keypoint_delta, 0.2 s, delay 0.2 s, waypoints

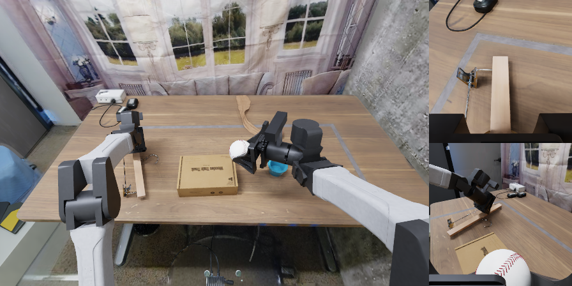R 76 482 404, -84 21 50, 51 0 86, 70. L -348 642 556, -36 69 62, 92 18 34, 25. Camera 670, -1 73 68, 100 2 0

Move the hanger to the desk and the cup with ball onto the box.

R502503499505503509496505492 L501500499490498498511502505
